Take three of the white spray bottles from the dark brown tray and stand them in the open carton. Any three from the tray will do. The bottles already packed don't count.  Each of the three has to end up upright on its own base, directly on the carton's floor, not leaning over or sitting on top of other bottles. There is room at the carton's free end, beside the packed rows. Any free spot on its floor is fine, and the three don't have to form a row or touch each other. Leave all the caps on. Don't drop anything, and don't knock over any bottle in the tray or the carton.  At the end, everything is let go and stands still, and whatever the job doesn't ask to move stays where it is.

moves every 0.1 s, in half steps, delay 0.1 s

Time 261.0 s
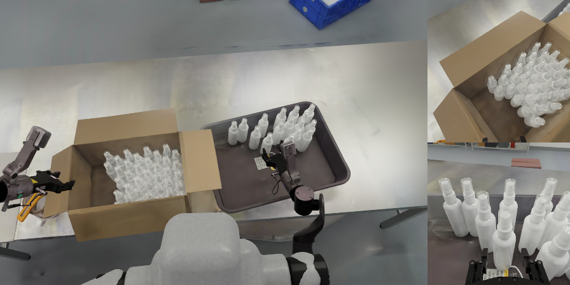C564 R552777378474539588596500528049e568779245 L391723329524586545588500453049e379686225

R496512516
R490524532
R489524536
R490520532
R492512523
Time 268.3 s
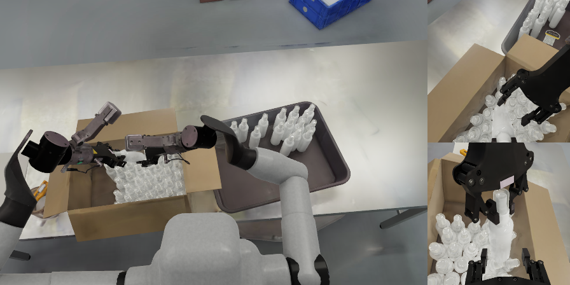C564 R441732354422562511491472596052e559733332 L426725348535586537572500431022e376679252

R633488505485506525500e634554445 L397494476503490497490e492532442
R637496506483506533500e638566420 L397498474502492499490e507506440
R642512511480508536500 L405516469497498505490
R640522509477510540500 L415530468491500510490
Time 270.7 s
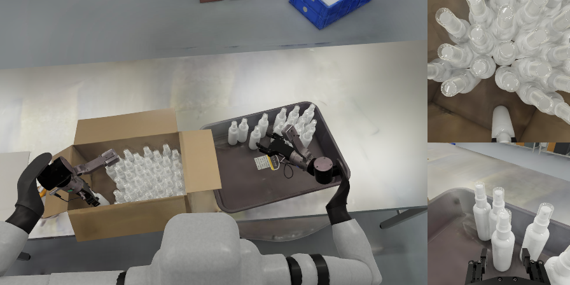C564 R544777387433538564569501572052e607759267 L396771330508600506561500421022e373686252

R499504498
R499504498
R499504498
R499504498
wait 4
R486512513 L500500500500500500515
R473524526 L500498500500500500515
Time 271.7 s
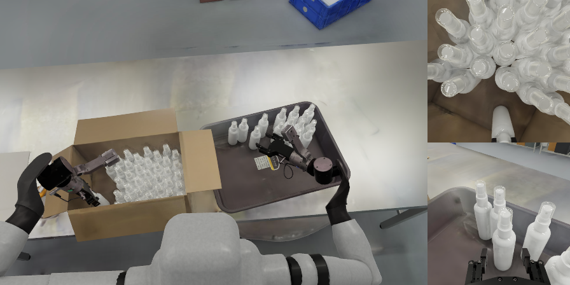C564 R544778387433538563569501573052e607759268 L396771330508600506561500421022e373686252

R470522528 L500480500500500500512
R475516525 L500464500
R482510520 L501434504503498497500
R488506515 L506410508505496495500
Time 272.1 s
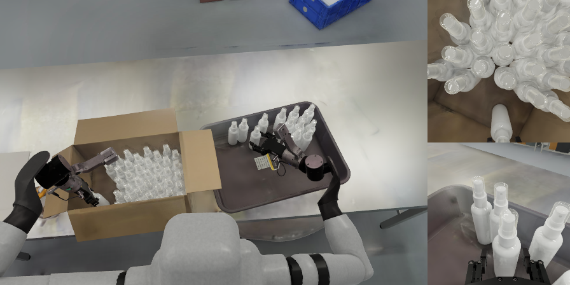C564 R538783392433538563569501573052e603762272 L397766330509599505561499421035e373684251

R496500507500500498460 L507412512510494492500
R500498502499500498460 L509422513513494491500
R502498500500500500460 L504456507508496494500
R501496502500500500462 L499484504
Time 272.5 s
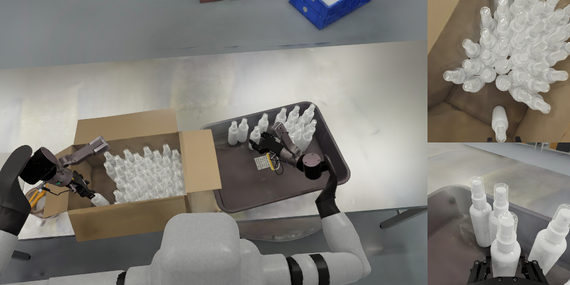C564 R537783393433539563569501573038e602763274 L399750332515598512564500423035e375680247

R501498502500502500462 Le506490501
R501496502500500500462 Le506490501
hold
hold
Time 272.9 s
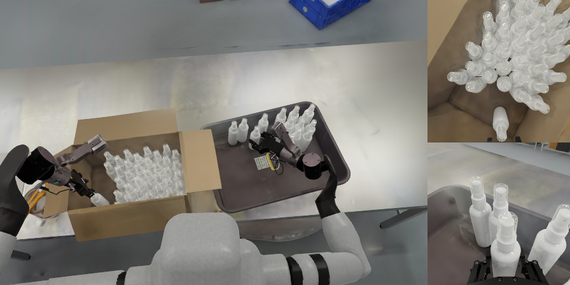C564 R537783393433539563569501573038e602762274 L399749332515598513564500423035e376679246

hold
hold
R496470491501496502490 L515490508503498497516
R492440482501492502490 L529480516506498491516
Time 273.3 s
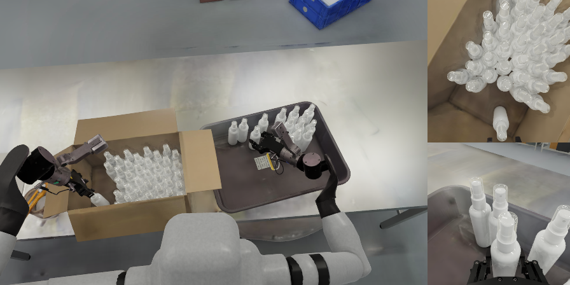C564 R537782393432539563568501573038e603762274 L399749332515598513564500423037e376679246

R487402472503488503490 L540470523512500486511
R481378468503486503490 L547466526514498485500
R469364469508484502490 L548462529514498485500
R460362471508484502490 L550462529514500485500e497508505
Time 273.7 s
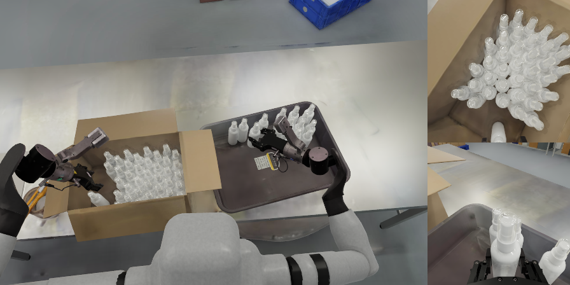C564 R534763387426537557562502579038e606758276 L407743336524595520566499425051e375682247

R442368477508484502490 L548464529514498487500e498502508
R430370484510484501490e481490576 L546464528511496488500
R407384491509482498490e466490594 L549464527509498488500
R393394499511484499490 L549464527509498490500
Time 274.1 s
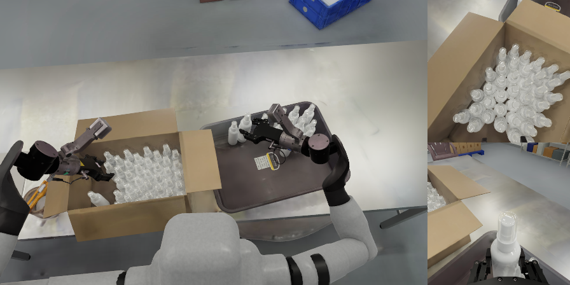C564 R521739382420535549552500585038e605754288 L417735342533590529567499426051e374683248

R379416513511486499490 L545466526508496494500
R369432518509488496490 L542470523505496495500
R362448514508486494490 L536474520505496497500
R358456507510484492490 L530478518
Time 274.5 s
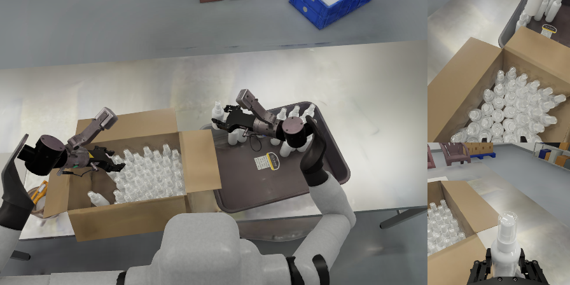C564 R497724384417535543544494590038e592750309 L426728347537586535569499428051e374681252

R359474495512478486490e430444581 L523484514500498500500e515468512
R358486482511474482490e432432573 L517488513e516470510
R371506465512470476490 L507494506
R381522447514466470490 L501496502
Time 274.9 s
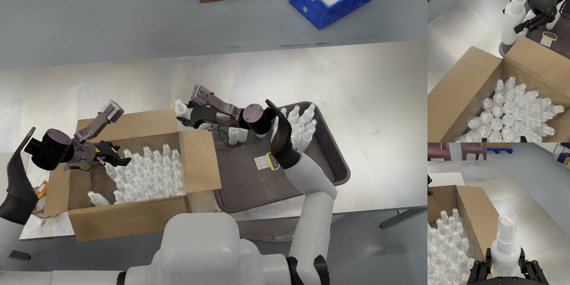C564 R466721381415543530525482595038e576739325 L431725350537586535571499429051e377677255

R394538432512466468490
R398544422510466469490
R406542424508474475490
R416536431507482481490
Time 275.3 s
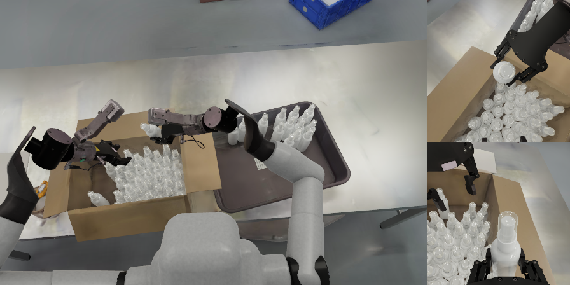C564 R447729368420557516501475597038e566729332 L431725350537586535571499429051e377676255

R431528439503490488490
R441522448502494492490
R457516460
R469512469
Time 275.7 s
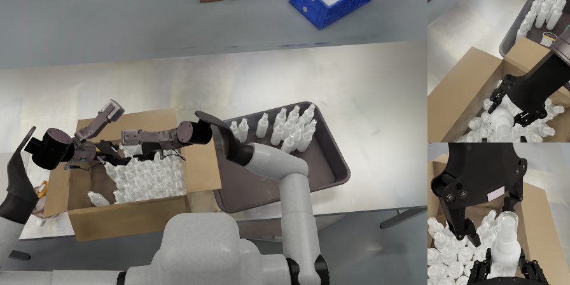C564 R434734356423563511492473596038e555727334 L431725350537586535571499429051e377676255

R483508485e494498500
R492504492e501494502
hold
hold
